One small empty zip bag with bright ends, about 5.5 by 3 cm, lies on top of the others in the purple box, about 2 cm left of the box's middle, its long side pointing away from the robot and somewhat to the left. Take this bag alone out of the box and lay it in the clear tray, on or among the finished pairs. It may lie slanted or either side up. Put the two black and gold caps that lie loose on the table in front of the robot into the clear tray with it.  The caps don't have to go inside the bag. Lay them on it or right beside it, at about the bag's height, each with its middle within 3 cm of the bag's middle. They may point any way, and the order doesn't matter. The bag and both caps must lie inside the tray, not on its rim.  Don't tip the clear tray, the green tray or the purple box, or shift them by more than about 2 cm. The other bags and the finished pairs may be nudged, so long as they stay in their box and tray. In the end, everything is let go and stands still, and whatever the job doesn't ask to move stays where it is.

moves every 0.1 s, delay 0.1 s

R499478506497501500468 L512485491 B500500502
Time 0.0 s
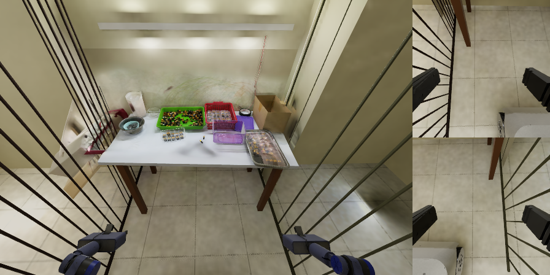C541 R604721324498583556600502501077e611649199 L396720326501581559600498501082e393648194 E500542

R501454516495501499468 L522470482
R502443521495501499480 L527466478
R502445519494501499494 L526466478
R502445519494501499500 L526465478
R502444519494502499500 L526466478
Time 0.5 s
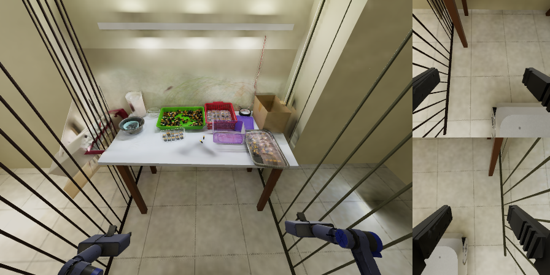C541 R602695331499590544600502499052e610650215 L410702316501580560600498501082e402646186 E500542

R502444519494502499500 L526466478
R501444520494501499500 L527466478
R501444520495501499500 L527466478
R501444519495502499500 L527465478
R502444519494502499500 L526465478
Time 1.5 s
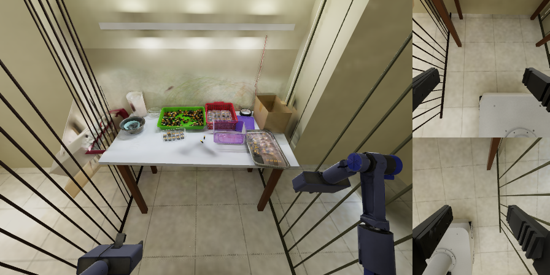C541 R602657343500596528600501495052e609642255 L431676301501580560600498501082e418639174 E500542

R503497502 L498500499
R504497503 L498500499
R502498502
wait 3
B505501501
B510502503
B515503504
B518504504
B519505505
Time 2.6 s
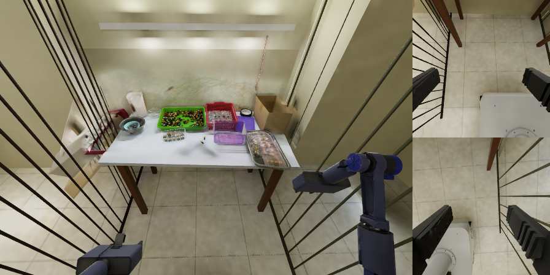C541 R602655346500596528600501495052e610641258 L432675303501580560600498501082e419638176 E500542

B519505506
B519506506
B519506506
B519506505
B519505505
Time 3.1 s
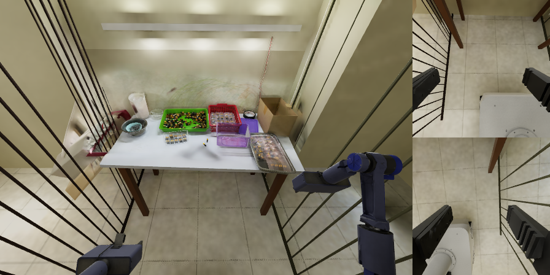C541 R601655349500596528600501496052e609640262 L431675305501580560600498502082e420638178 E500542

B519505506
B519505506
B519505506
B520505506
B520505505
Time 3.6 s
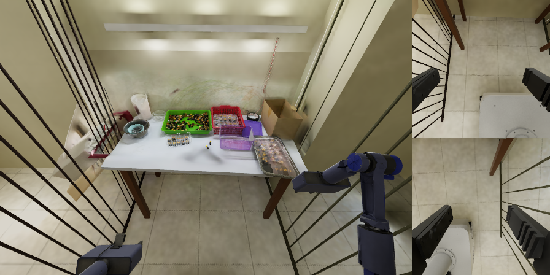C541 R602657344500596528600501495052e609642257 L431677302501580560600498501082e419640175 E500542

B520505505
B519506506
B519506506
B519506506
B519505506
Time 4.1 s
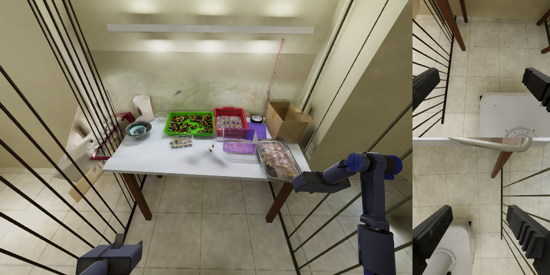C541 R597654345500596528600501496052e605639258 L427673302501580560600498502082e415636175 E500542

B519505506
B519505506
B519505505
B519505505
B519505506
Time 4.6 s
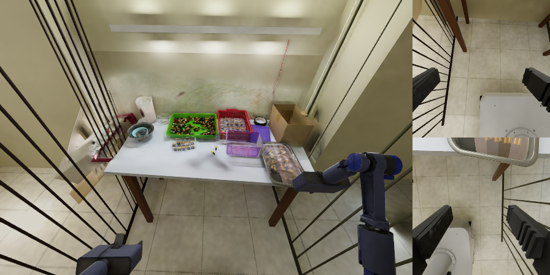C541 R604658346500596528600501495052e611643259 L433678304501580560600498501082e421641176 E500542

B520505506
B520505506
B520505506
B519505506
B519506506
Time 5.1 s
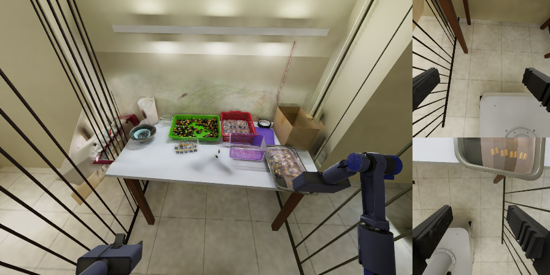C541 R601655344501596528600501495052e608640256 L430674303501580560600498501082e417637175 E500542

B519506505
B519506505
B519505506
B519505506
B519505506
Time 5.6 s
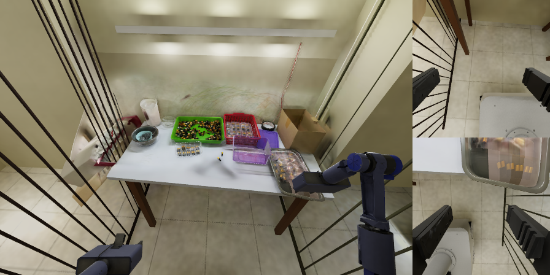C541 R599656346500596528600501496052e607641258 L428675303501580560600498502082e417638175 E500542

B519505506
B520505506
B520505505
B520505506
B519505506
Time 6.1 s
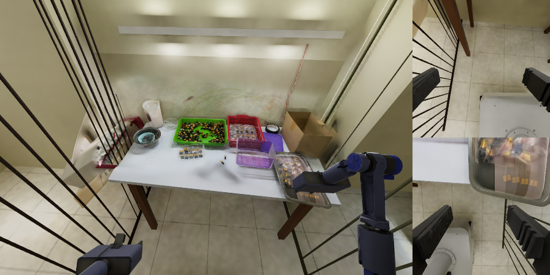C541 R602654345500596528600501496052e610639257 L432673301500580560600498502082e421636173 E500542

B519505506
B519505506
B519505505
B519505505
B519505506
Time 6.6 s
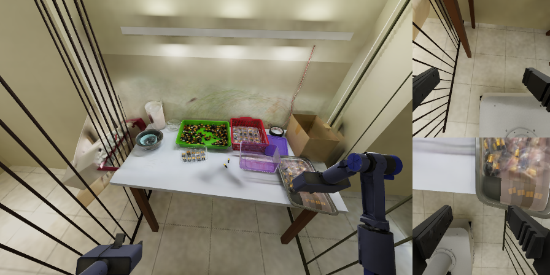C541 R604658351500596528600501496052e612643264 L434678307500580560600498502082e423641180 E500542

B519505506
B520505506
B520506506
B520506506
B520506505
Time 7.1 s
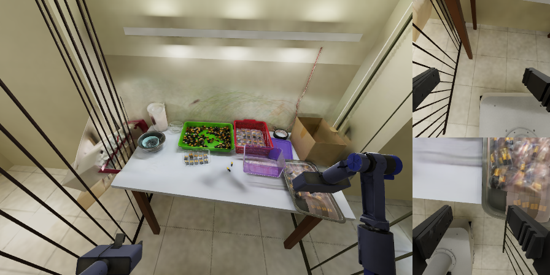C541 R602652348501596528600501494052e609638260 L431672307502580560600498500082e418635180 E500542

B519505505
B519505506
B519505506
B519505506
B519505506
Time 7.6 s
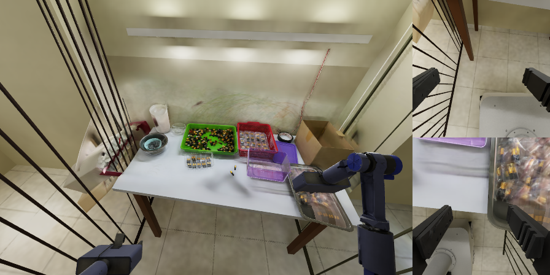C541 R601655346500596528600501496052e609640258 L431675303501580560600498502082e419638175 E500542

B519505506
B519505505
B519505505
B520505506
B520505506
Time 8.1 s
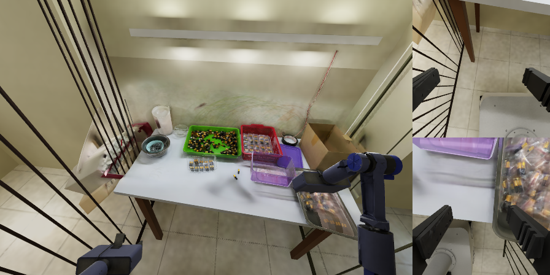C540 R601654346500596528600501495052e608639259 L430673304501580560600498501082e418636176 E500542

B520505506
B520505506
B519505506
B519505506
B519505506
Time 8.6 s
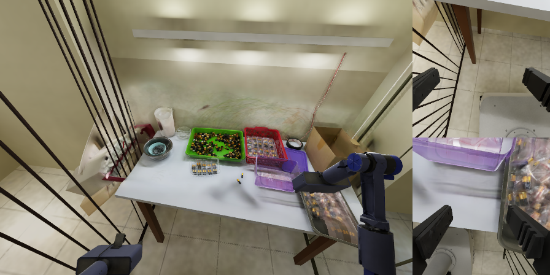C541 R603655344501596528600501495052e610640256 L432674303501580560600498501082e419637175 E500542

B519505505
B519505505
B519505505
B519505506
B520505506
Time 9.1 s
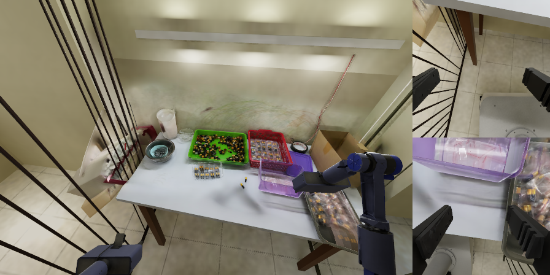C541 R603655345500596528600501496052e611641257 L432675302501580560600498502082e421638174 E500542

B520505506
B520505506
B520505506
B519505506
B519505506
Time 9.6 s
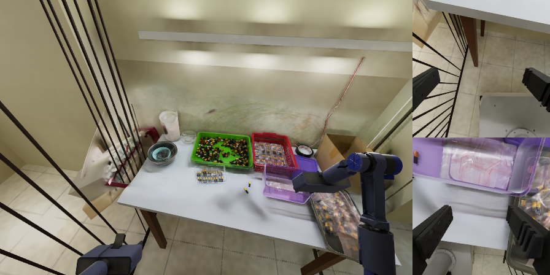C541 R599655346501596528600501495052e605640258 L428674305501580560600498501082e414637178 E500542

B519505506
B519505505
B519505505
B519505505
B519505506
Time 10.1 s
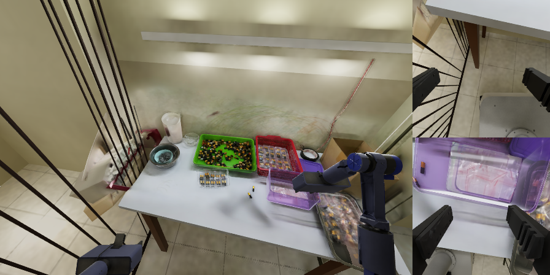C540 R601653349500596528600501496052e609639261 L430673305501580560600498502082e419636178 E500542

B520505506
B520505506
B520505506
B520505506
B519505506
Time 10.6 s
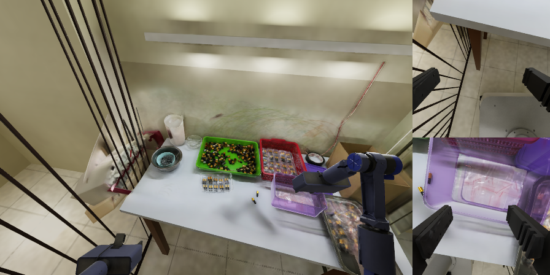C541 R602656347500596528600501496052e609641259 L431675304501580560600498502082e420638176 E500542

B519505505
B519505505
B519505506
B519505506
B520505506
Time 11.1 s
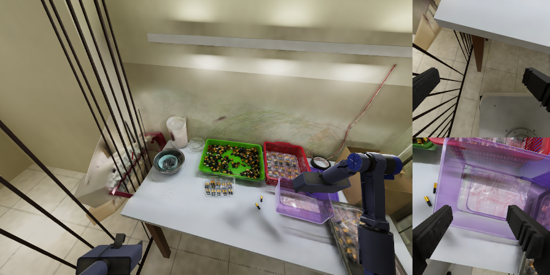C540 R598652344500596528600501496052e606637256 L428672301501580560600498502082e416635173 E500542

B520505506
B520505505
B520505505
B519505506
B519505506
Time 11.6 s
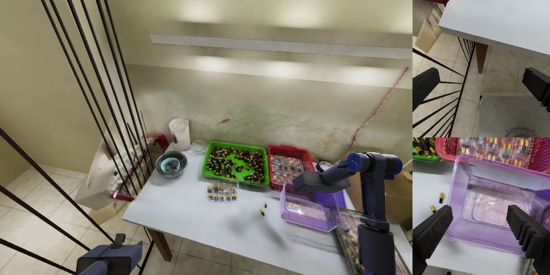C540 R600655346501596528600501495052e607640258 L429675304501580560600498501082e417638177 E500542

B519505506
B519505506
B515504504
B510503502
B505501501
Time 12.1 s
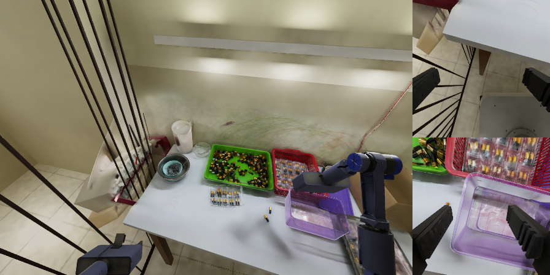C541 R598655350500596528600501496052e607641261 L428675306501580560600498502082e416638178 E500542

hold
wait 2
R503510498498499500500e505501497
R510534491491499500500e516501492
R518558482485500500500e528501488
R525570473482501501500e533500484
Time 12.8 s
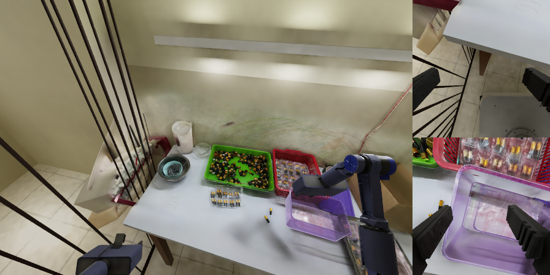C541 R602668346500598517600501496052e611641259 L428675305501580560600498502082e416638178 E500542

R527565469482502501500e531499485
R521542477488502500500e521498491
R510517490495501500500e509499496
R502503498
hold
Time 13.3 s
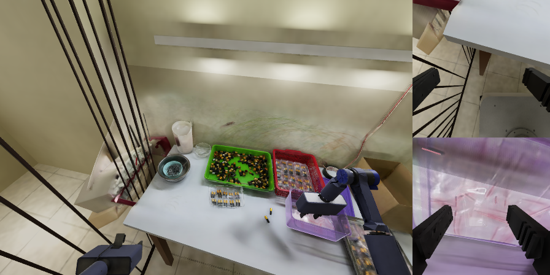C541 R610687336499600499600501494052e621640255 L428675305501580560600498502082e416638178 E500542

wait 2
R500502499500499500500
R500503499
R500503500500498500500
R500503500
R500503499
R501503499500499500500
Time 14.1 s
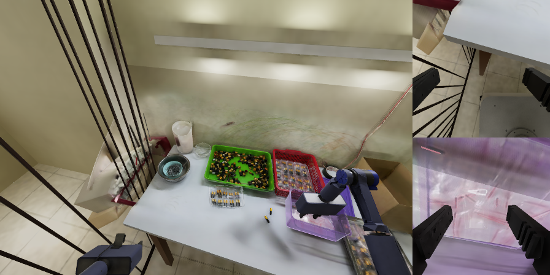C541 R610688336499600500600501495052e622640254 L428675305501580560600498502082e416638178 E500542

R500503500
R500502500500498500500
R500502499
R500503500
R500503500
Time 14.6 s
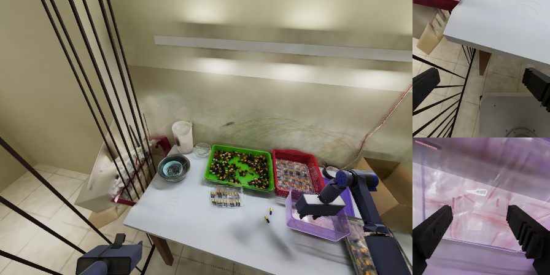C541 R610689336499600500600501498052e622640254 L428675305501580560600498502082e416638178 E500542

R500503500
R500503500
R500503500
R500503499
R500503499
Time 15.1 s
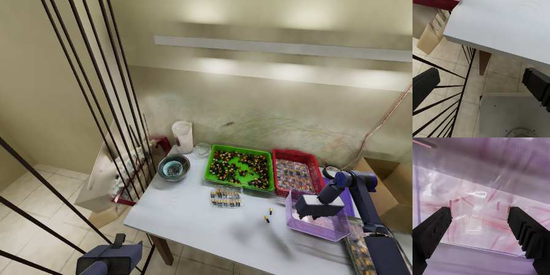C541 R610690336499600500600501498052e622641253 L428675305501580560600498502082e416638178 E500542

R500503500
R500503500
R500500500
R500500500
R500500500
R500499499
R500498499
hold
R500500500500500500460
R500500500500500500460
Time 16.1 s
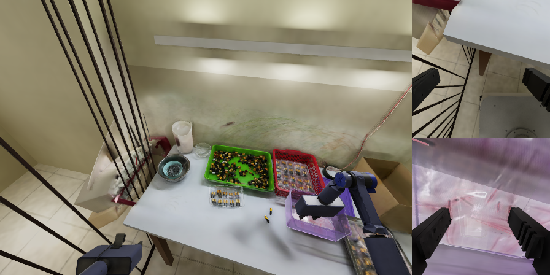C541 R610691336500600500600500498039e622641253 L428675305501580560600498502082e416638178 E500542

R500500500500500500461
R500500500500500500474
R500500500500500500475
R500500500500500500475
R500495500
R500490500
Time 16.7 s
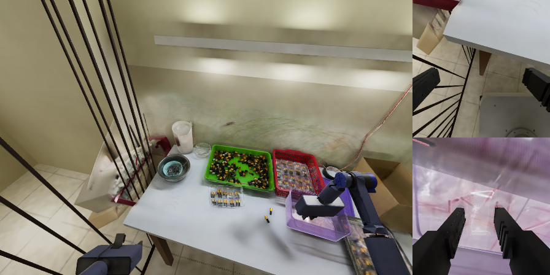C541 R610690336499600499600501498026e622640254 L428675305501580560600498502082e416638178 E500542

R500478500
R500467500
R501463501
R501463501
R495463502
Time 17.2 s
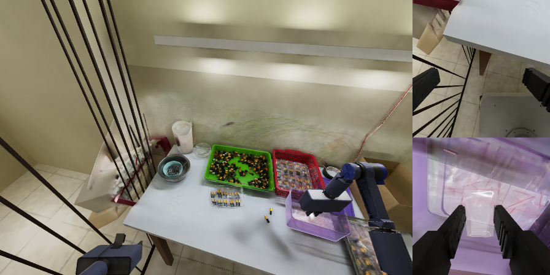C541 R610675335499600499600501498026e623638259 L428675305501580560600498502082e416638178 E500542

R490463504
R479462508
R470462510e493485529
R480478507e499489518
R495494502
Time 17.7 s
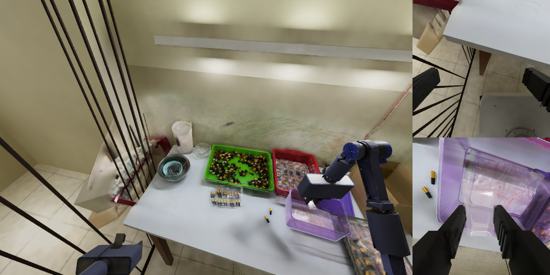C541 R600657339499600500600501498025e621633269 L428675305501580560600498502082e416638178 E500542

hold
hold
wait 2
R495502503500498501490e498499502
R482507510499491502490e493498507
R465512518499482504490e486495513
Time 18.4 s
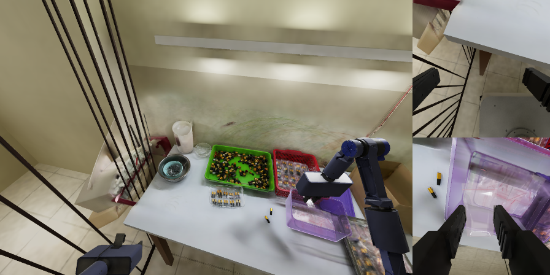C541 R598659340498600498600502504025e619631272 L428675306501580560600498502082e416638178 E500542

R448517524500475505490e480492518
R434521526500470506490e475489521
R425523525500465506490e471485525
R420525522501462504490e469482527
R421526518502461503490e468479527
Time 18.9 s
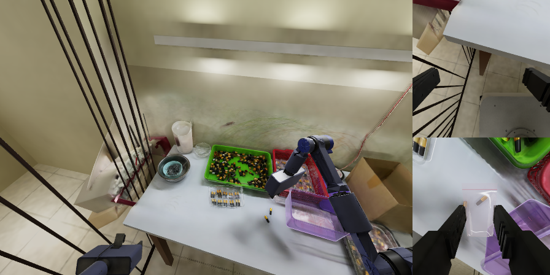C541 R563671352491599495580511559025e607625282 L428675305501580560600498502082e416638178 E500542

R427526514503462501490e469477525
R436525511504464499490e470475524
R449523509504467497490e472475521
R462520508504471496490e475477518
R474516508504476496490e479480514
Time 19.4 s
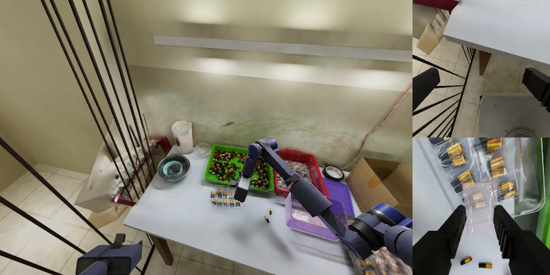C541 R533684358496600496528505596025e593614293 L428675305501580560600498502082e416638178 E500542

R484512508504483496490e485485510
R491506505502491497490e491490506
R497502502501497499490e496496502
hold
hold
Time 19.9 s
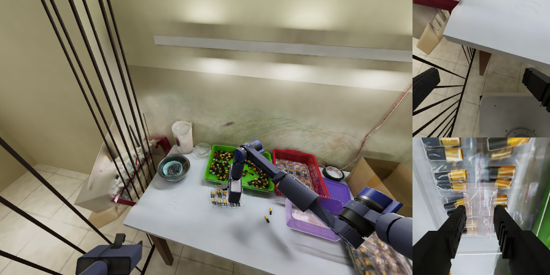C541 R529687360500600500512500599025e588609296 L428675305501580560600498502082e416638178 E500542

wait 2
R500501500
R500502500
R500503500
R500503500
R500503500
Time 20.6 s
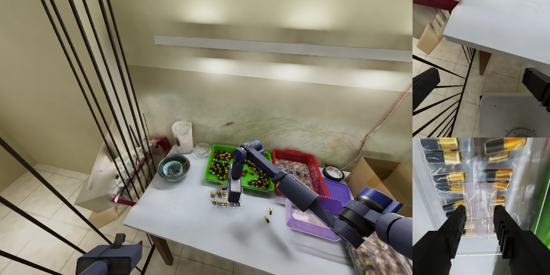C541 R529687360500600500512500599025e588609296 L428675305501580560600498502082e416638178 E500542

R500503500
R500504500
R500504500
R499503500
R500503500
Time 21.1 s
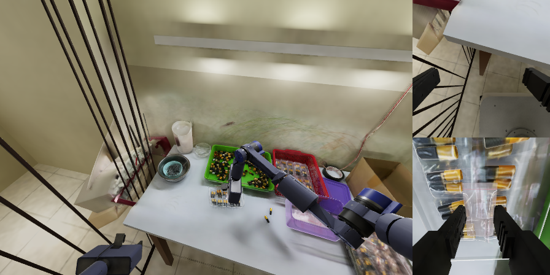C541 R529689360500600500512500599026e588609296 L428675305501580560600498502082e416638178 E500542

R500503500
R500503500
R500503499
R500503499
R500500500
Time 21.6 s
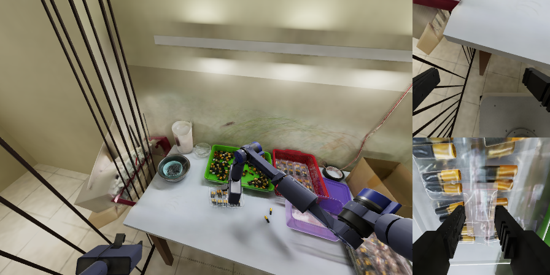C541 R529690360500600500512500599028e587609296 L428675305501580560600498502082e416638178 E500542

R500500500
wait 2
R500500500500500500514
R500500500500500500510
R500496499500500500507
R500491500
R506476496500500500509
R513463492500500500509
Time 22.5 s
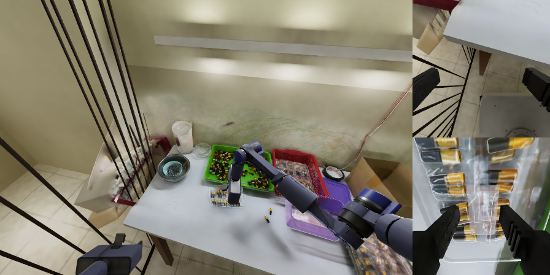C541 R530684358499600500511500599044e589609296 L428675305501580560600498502082e416638178 E500542

R510476495
R504494499
hold
hold
R505501500500499500500e505501499
R519504497501494500500e522505496
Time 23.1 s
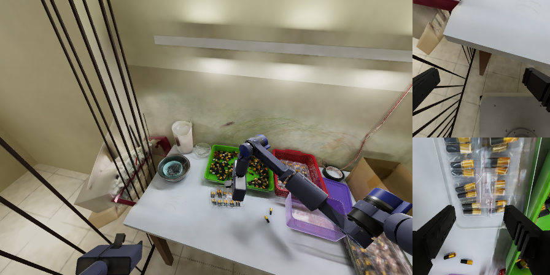C541 R534679358499600500509500600046e600610295 L428675305501580560600498502082e416638178 E500542

R536508491502488500500e542509491
R550511481502484500500e558510485
R556513470501481499500e566508480
R556513461499480499500e566504476
R549511456498481499500e560500475
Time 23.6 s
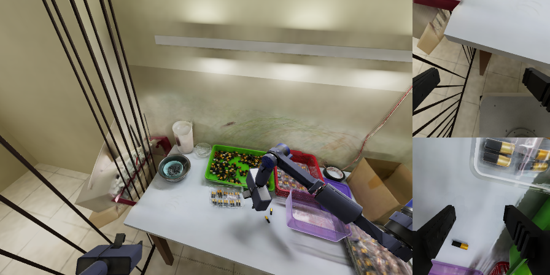C541 R558685344499600502476498597046e622613288 L428675305501580560600498502082e416638178 E500542

R539508460498485499500e548497478
R525505473498491499500e529497486
R510502489499496499500e511499494
R502501497
hold
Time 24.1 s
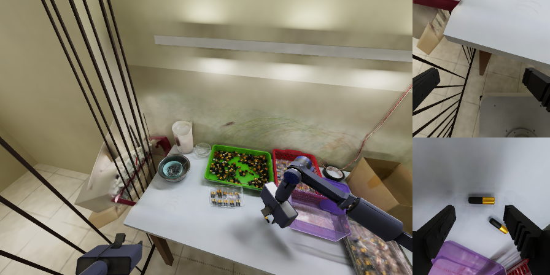C541 R567686335500600500465500594046e636613282 L428675305501580560600498502082e416638178 E500542

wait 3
R499506500500502500500
R497511499500504500500
R497510498500503500500
R498508499
R500509500
